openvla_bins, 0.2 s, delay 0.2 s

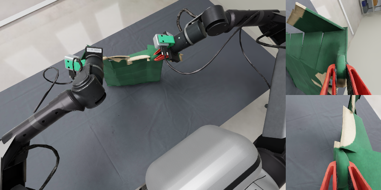R 55 -147 632, -71 29 65, -18 -96 24, 12. L -163 -140 583, -15 -57 81, 15 -82 -55, 12. Camera 926, 0 -33 -94

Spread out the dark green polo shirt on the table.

130 135 131 126 128 126 0 130 136 131 131 127 128 0
